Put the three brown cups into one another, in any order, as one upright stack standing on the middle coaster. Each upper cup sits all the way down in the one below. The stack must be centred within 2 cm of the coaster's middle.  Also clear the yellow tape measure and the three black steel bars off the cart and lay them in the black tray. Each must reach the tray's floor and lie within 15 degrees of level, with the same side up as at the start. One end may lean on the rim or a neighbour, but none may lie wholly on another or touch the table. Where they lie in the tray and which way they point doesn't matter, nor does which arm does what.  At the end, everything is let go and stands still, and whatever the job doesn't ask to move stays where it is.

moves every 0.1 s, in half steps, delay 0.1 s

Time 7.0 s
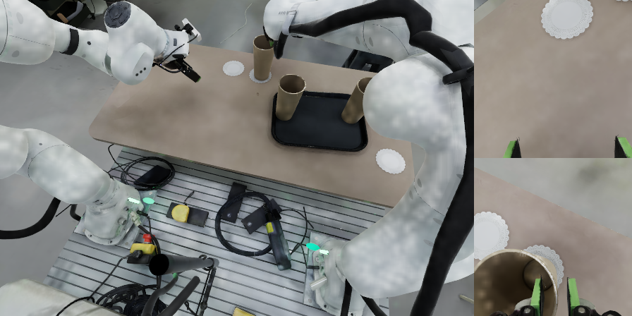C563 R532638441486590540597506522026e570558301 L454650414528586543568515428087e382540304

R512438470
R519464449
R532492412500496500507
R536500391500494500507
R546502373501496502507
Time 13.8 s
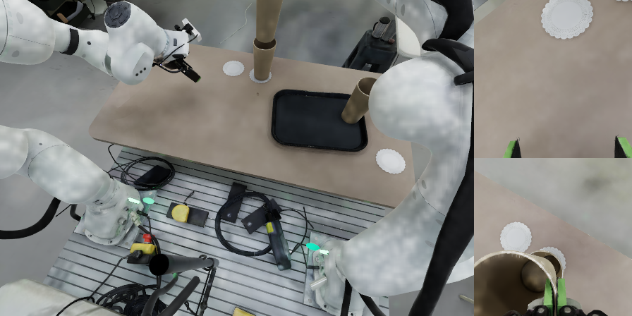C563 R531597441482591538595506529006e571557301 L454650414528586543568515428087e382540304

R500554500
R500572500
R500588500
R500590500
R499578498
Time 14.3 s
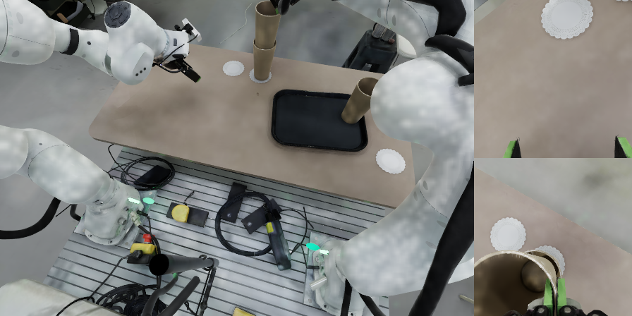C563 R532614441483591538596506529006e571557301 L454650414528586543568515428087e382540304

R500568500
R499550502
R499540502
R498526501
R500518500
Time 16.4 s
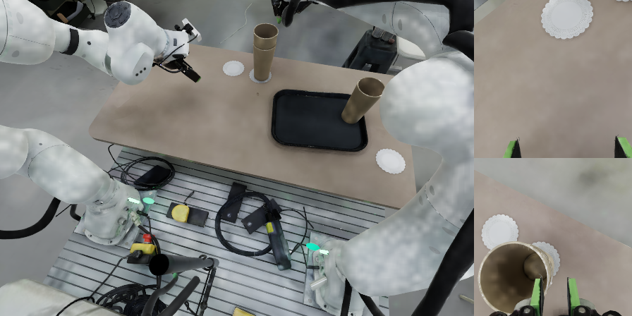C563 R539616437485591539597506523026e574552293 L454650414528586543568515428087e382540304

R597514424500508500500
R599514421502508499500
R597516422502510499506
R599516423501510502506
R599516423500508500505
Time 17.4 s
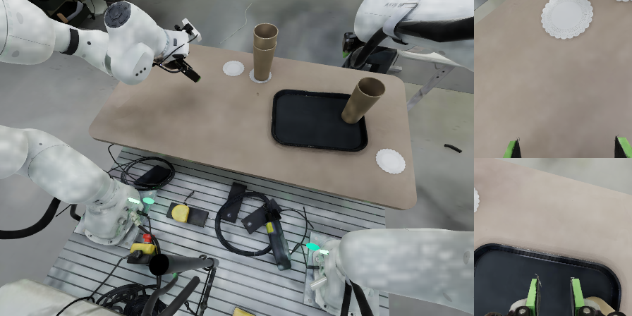C563 R589623400493591542600505506033e583541258 L454650414528586543568515428087e382540304

R592514427501508502505
R590514428500508500505
R570510444
R556508456500504500500
R535506470
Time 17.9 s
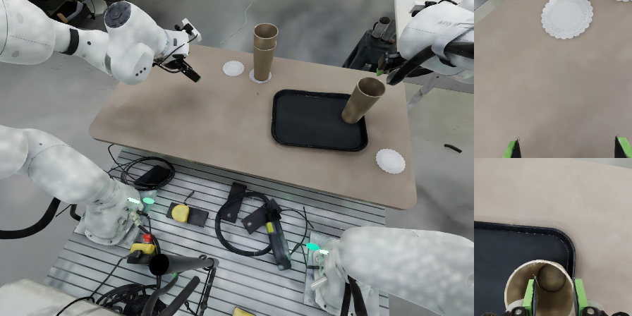C563 R613626382495591542600506498038e585541245 L454650414528586543568515428087e382540304

R527506476500502500500
R509502487
R502502493
hold
hold
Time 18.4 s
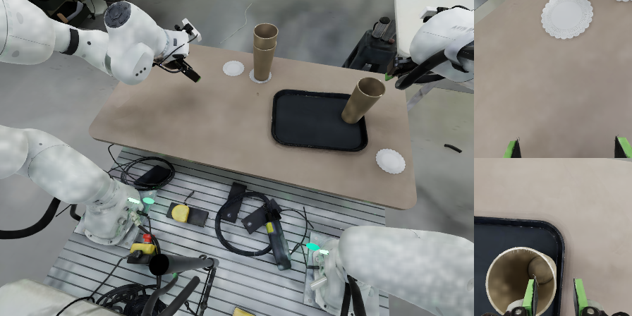C563 R616627380496591542600506497038e585541242 L454650414528586543568515428087e382540304

R499510498
R499520498
R498544499
R496560501
R495558504
R497544503
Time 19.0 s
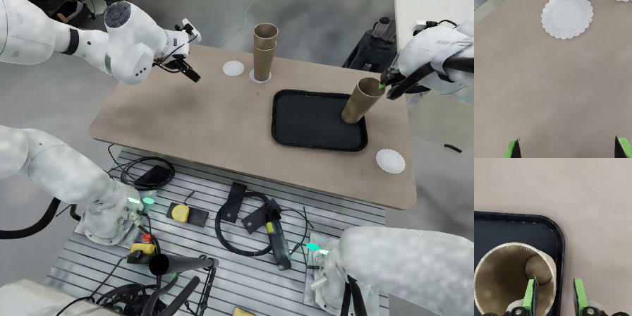C563 R616638379496591542600506497038e586541245 L454650414528586543568515428087e382540304

R498526501
R500518500
R499508502502500499462
R499504502500500500462
R501502502500500500465
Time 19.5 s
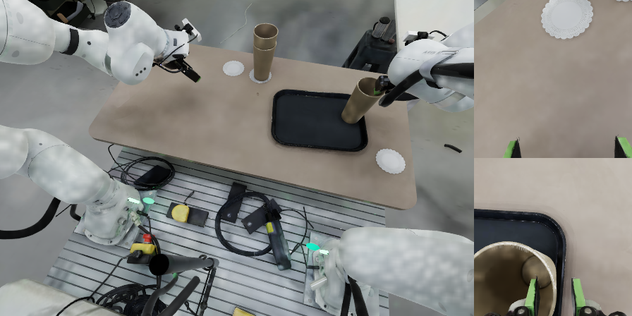C563 R615642379496590542600506497025e586541247 L454650414528586543568515428087e382540304

R501502502500500500475
R501500502500500500484
R501502502500500500493
R500502500500500500494
R500502500500500500494
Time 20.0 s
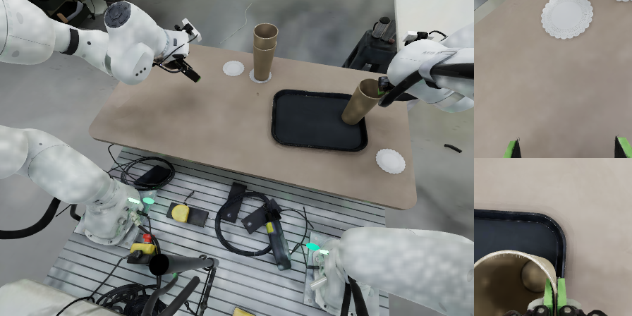C563 R615641379496590542600506497006e586541247 L454650414528586543568515428087e382540304

R500488500
R500476500
R486446510500498500494
R473426516
R447418535498496501494
R434422547
R422420557500496500494
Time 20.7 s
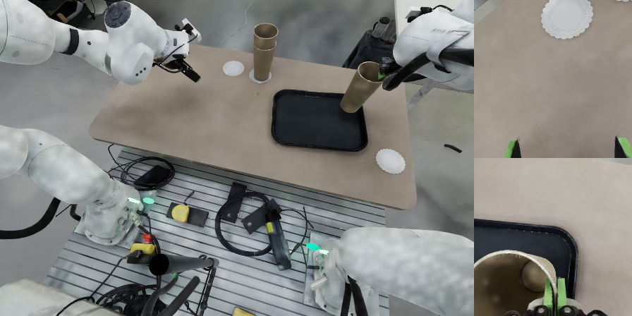C563 R607626385495590542600506500006e585541246 L454650414528586543568515428087e382540304

R424420556500496500494
R426422555498496501494
R425422558498496499494
R419426561499496498494
R419430561500496500494
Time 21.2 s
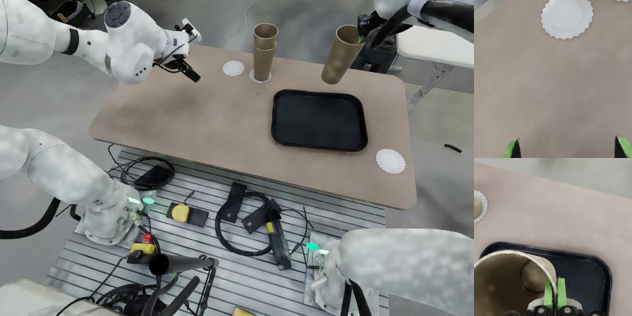C563 R584604402492590542600506505006e582541256 L454650414528586543568515428087e382540304

R417436562
R417440566498496499494
R413444567
R411446568500496500494
R411452570
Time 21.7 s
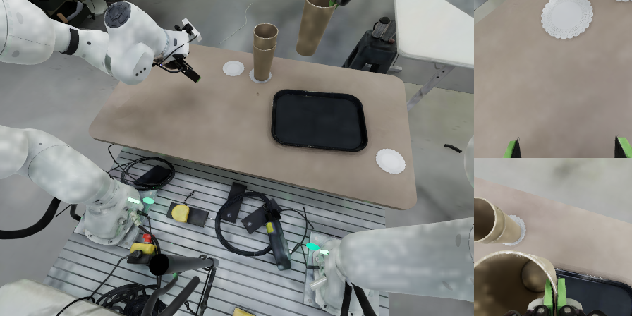C563 R560590419490590542599506510006e579544274 L454650414528586543568515428087e382540304

R409458568499496498494
R411466570
R413468569498498501494
R430482556500498500494
R444492544
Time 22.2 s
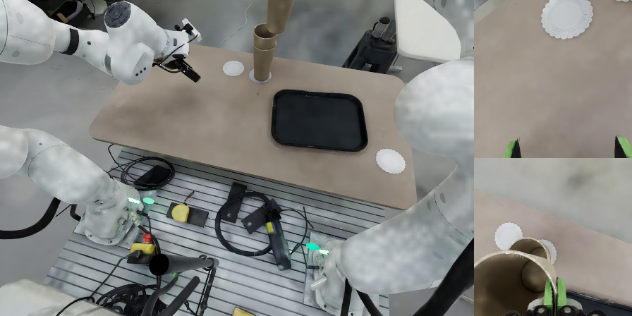C563 R536584437488591541599506513006e573552294 L454650414528586543568515428087e382540304

R469504523499500498494
R486508510
R502502501
R504496499
R502494499
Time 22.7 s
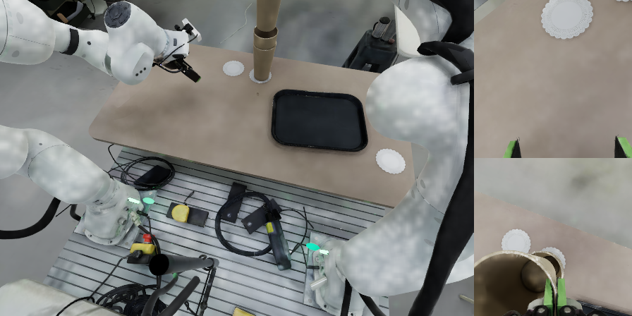C563 R532586440489591540599506514006e570558302 L454650414528586543568515428087e382540304

R504494499
R504494499
R504494499
R501494498
hold
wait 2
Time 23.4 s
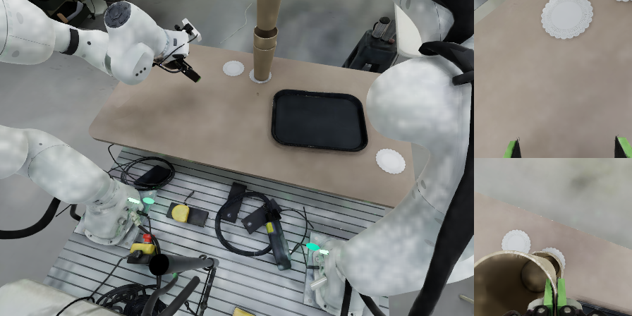C563 R532586440489591541599506514006e570557301 L454650414528586543568515428087e382540304

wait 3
R500512500
R500524500
R501554502
R500574500
R500590500
R498590501
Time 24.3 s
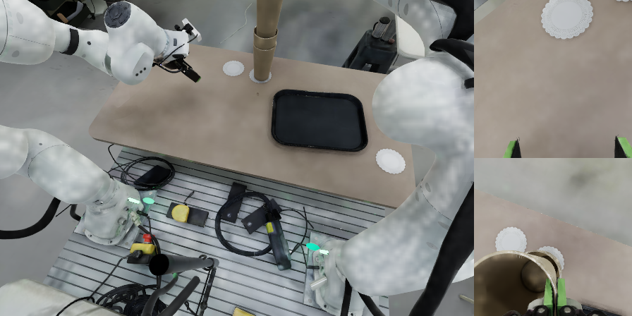C563 R532601440490591540599505513006e571556299 L454650414528586543568515428087e382540304

R500578500
R500568500
R502548499
R500538500
R501524502
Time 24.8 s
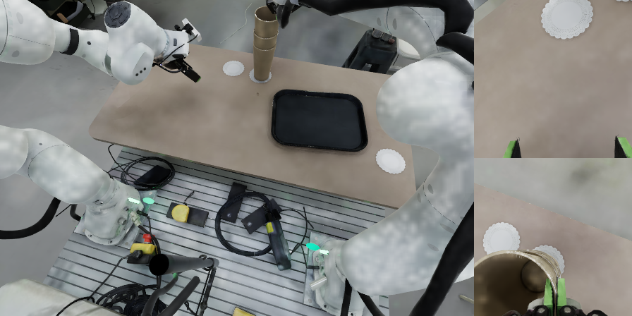C563 R532616440489591540599506514006e572555298 L454650414528586543568515428087e382540304

R501518502
R503508503
R501502504
hold
hold
